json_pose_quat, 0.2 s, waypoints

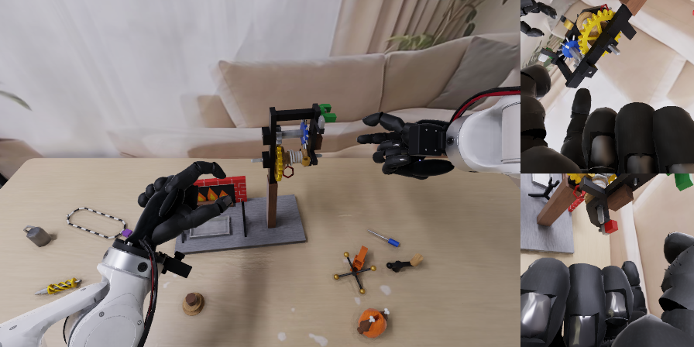R 569 -202 310, 68 73 5, -25 16 96, 35, tips -17 -127 202, 3 -174 206, -4 -123 119, -5 -129 104, 21 -117 97. L 452 54 289, 25 -97 8, 95 26 20, 32, tips -19 136 204, 2 171 194, -4 127 108, 4 136 94, 15 128 80. Camera 161 -10 622, 70 1 -72, 0 -100 -1
{"right": {"position": [0.569, -0.202, 0.310], "rotation": [0.363, 0.156, 0.669, 0.629], "gripper": 0.035, "thumb": [-0.017, -0.127, 0.202], "index": [0.003, -0.174, 0.206], "middle": [-0.004, -0.123, 0.119], "ring": [-0.005, -0.129, 0.104], "little": [0.021, -0.117, 0.097]}, "left": {"position": [0.452, 0.054, 0.289], "rotation": [0.622, 0.467, 0.492, -0.391], "gripper": 0.032, "thumb": [-0.019, 0.136, 0.204], "index": [0.002, 0.171, 0.194], "middle": [-0.004, 0.127, 0.108], "ring": [0.004, 0.136, 0.094], "little": [0.015, 0.128, 0.080]}}

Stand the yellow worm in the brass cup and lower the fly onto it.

{"right": {"position": [0.567, -0.224, 0.256], "rotation": [0.404, 0.082, 0.690, 0.594], "gripper": 0.038, "thumb": [-0.017, -0.128, 0.202], "index": [0.003, -0.173, 0.206], "little": [0.021, -0.117, 0.096]}, "left": {"position": [0.443, 0.107, 0.259], "rotation": [0.571, 0.494, 0.548, -0.359], "gripper": 0.033}}
